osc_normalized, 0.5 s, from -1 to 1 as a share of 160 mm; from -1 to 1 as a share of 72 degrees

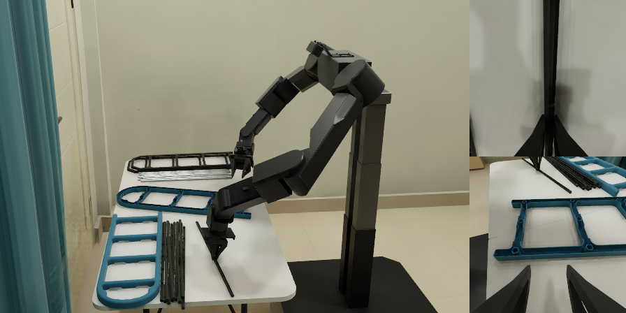R 337 -264 81, 30 84 -45, 94 -33 0, 40. L 471 268 13, 15 1 -99, -97 -18 -15, 9. Camera 560 1785 917, -10 -93 -34, -99 10 0

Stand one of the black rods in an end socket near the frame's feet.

[-0.002, 0.001, 0.002, 0.000, 0.000, 0.000, 0.20, 0.000, 0.000, 0.000, 0.000, 0.000, 0.000, 1.00]
